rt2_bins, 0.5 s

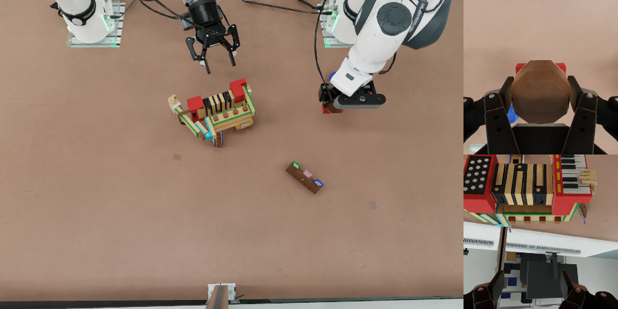R 387 6 316, 81 29 -50, -33 94 1, 70. L 442 353 209, 2 -1 -100, 1 -100 1, 63. Camera 885 16 1050, -32 2 -95, 1 100 2

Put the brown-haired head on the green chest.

0 128 128 128 128 128 128 54 131 84 144 128 128 137 191
